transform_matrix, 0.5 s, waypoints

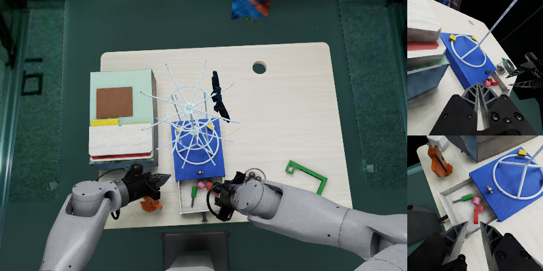R 231 -87 74, 18 36 -91, 88 -47 -1, 23. L 282 62 83, 31 -75 -59, -51 -65 56, 0. Camera 149 -38 1163, 23 -1 -97, -5 -100 0
right matrix: 0.431 0.883 0.185 0.231 0.806 -0.469 0.361 -0.087 0.405 -0.006 -0.914 0.074; gripper: 0.023
left matrix: 0.803 -0.507 0.314 0.282 -0.121 -0.654 -0.747 0.062 0.584 0.562 -0.586 0.083; gripper: 0.000

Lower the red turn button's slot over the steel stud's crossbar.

right matrix: 0.428 0.884 0.186 0.241 0.809 -0.467 0.357 -0.074 0.403 -0.002 -0.915 0.033
left matrix: 0.802 -0.507 0.314 0.282 -0.121 -0.654 -0.747 0.062 0.584 0.561 -0.586 0.083
